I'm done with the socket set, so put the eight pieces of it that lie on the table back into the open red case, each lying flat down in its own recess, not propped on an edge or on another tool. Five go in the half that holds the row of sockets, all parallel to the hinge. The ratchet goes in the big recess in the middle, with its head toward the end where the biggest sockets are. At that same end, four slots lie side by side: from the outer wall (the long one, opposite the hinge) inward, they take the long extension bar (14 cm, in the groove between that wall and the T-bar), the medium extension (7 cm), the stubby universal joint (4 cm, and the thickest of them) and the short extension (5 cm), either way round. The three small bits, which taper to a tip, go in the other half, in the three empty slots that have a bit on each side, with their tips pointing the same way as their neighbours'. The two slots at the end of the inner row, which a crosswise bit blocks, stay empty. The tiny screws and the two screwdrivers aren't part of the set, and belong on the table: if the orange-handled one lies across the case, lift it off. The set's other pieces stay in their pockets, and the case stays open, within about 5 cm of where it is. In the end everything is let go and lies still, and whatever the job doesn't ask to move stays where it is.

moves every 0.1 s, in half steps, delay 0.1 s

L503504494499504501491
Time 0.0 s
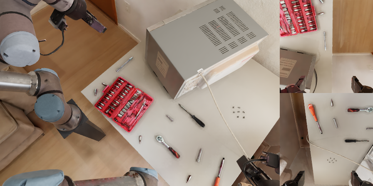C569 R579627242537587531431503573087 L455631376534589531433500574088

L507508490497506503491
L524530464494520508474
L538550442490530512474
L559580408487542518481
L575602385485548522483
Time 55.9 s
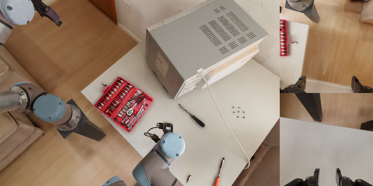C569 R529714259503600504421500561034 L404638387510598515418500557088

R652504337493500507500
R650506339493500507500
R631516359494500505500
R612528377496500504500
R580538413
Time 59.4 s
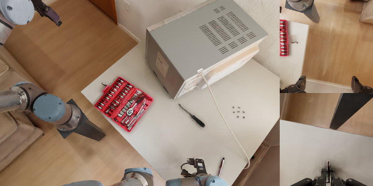C569 R556727227499600500419499558009 L404638387510598515418500557088

R456410552500534500490
R421428591499552499490
R392448624499564499490
R367468650499572499490
R351482668500576500490
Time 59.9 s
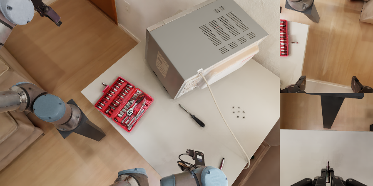C569 R546716239499600500435500576009 L404638387510598515418500557088

R342490677500578500490
R335496683500580500490
R330496688500582500490
R326498692500584500490
R322498696501586499490
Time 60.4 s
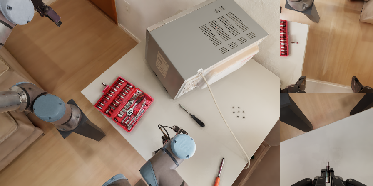C569 R524715264499600499469500595009 L404638387510598515418500557088

R319498698501586499490
R317500700501586499490
R316500701500586500490
R316500698500586500490
R320500694500584500490
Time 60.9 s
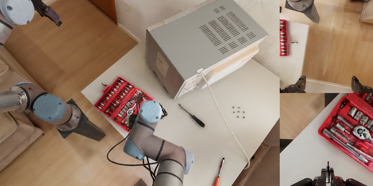C569 R498714293499600500512500599009 L404638387510598515418500557088

R326504689500582500490
R332508683500580500490
R353524658500568500490
R374538635500556500490
R408550595500538500490
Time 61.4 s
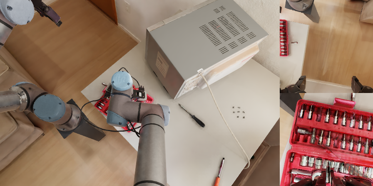C569 R474716320499600500551501586009 L404638387510598515418500557088

R439558563500522500490
R464550537500512500490
R481538521
R490524512
R496512507
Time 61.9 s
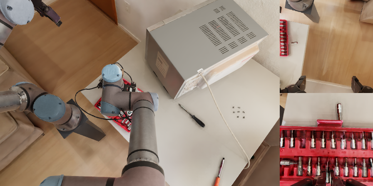C569 R467723328499600499559501581009 L404638387510598515418500557088

R497506506
R497502503
hold
hold
hold
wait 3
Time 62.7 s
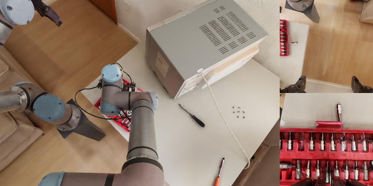C569 R467724328499600500559501581009 L404638387510598515418500557088

hold
R499500501
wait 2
R500502500500500500514
R500502500500500500507
R501494499500500500507
R501486499500500500507
R497462503500500500508
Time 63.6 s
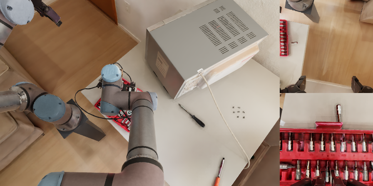C569 R466724328499600500559501581019 L404638387510598515418500557088

R494440505
R472436532500498500518
R449440554500496500518
R414458589500494500516
R386478618500492500514
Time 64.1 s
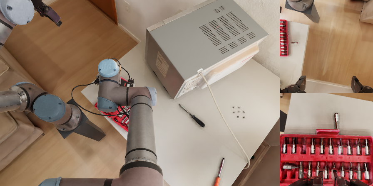C569 R462716333499600500558501581028 L404638387510598515418500557088

R380502621500494500506
R383520618
R411536589
R437546562
R462542536
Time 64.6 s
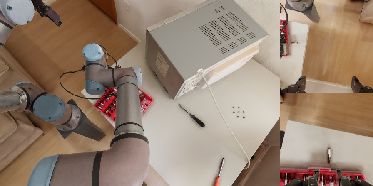C569 R447718349499600500556501583034 L404638387510598515418500557088

R480534519
R490522510
R496514504
R499508501
hold
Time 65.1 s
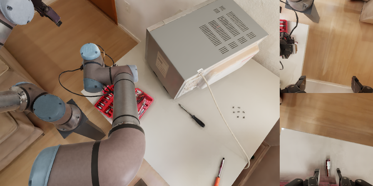C569 R444722351499600499556501583034 L404638387510598515418500557088

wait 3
R496510501500496500500
R491520505
R488532508500494500495
R486540511500494500495
R488534511500496500490
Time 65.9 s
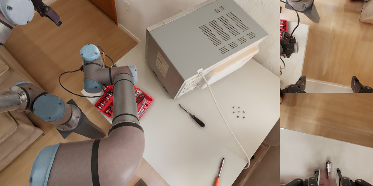C569 R443725352499600499555501584034 L404638387510598515418500557088

R491528508500496500490
R496518507500498500488
R498510504500498500490
R498504504500500500473
R500500503501500499475
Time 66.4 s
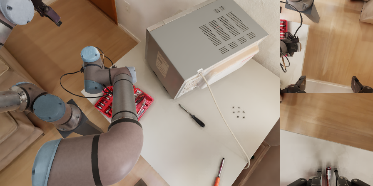C569 R442729353499600499553501585021 L404638387510598515418500557088

R500498503501500499478
R500498503501500499480
R499498501500500500490
R499498501500500500490
R500498500500500500490
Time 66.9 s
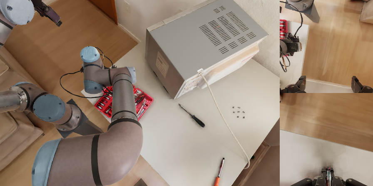C569 R442729353500600500553500585009 L404638387510598515418500557088

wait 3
R500492500
R500484500
R500456500500496500490
R500428500501490501490
R502416493501456501490
R503410486501426501490
R505428473501388501490
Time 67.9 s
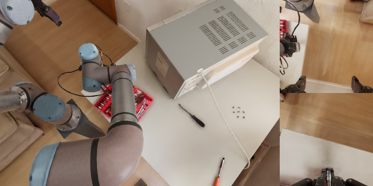C569 R442722352500600499548501588009 L404638387510598515418500557088

R507448463501360501490
R507468455501342501490
R509484448500332500490
R509492445500328500490
R510496444500326500490
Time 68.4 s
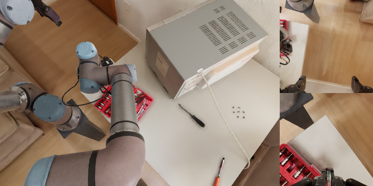C569 R443715346500600499470501595009 L404638387510598515418500557088

R510498444501324501490
R510498444501322501490
R509498442501320501490
R510498441501318501490
R510498441501316501490
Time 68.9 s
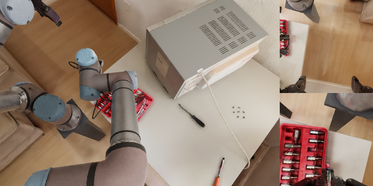C569 R444715338500600499407500536009 L404638387510598515418500557088

R510498441501314501490
R510502441501314501490
R510506441501314501490
R510522447501338501490
R508538454501362501490
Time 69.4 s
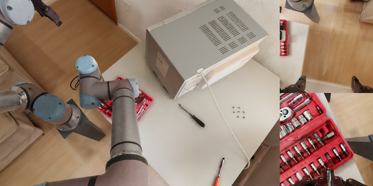C569 R445715330499600499413499450009 L404638387510598515418500557088

R507550466500402500490
R505556476501440499490
R505548487501468499490
R503542492500484500490
R502528496500492500490
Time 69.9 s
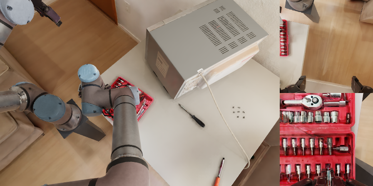C569 R446722326500600500440500420009 L404638387510598515418500557088

R500516497
R500510497
R501506499
R500504500
hold
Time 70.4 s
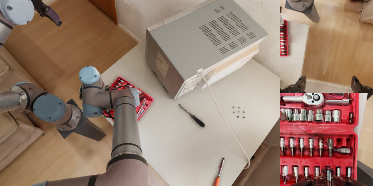C569 R446724325500600500442499419009 L404638387510598515418500557088

hold
hold
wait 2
R500498500500502500514
R500498500500502500507
R500492500500502500507
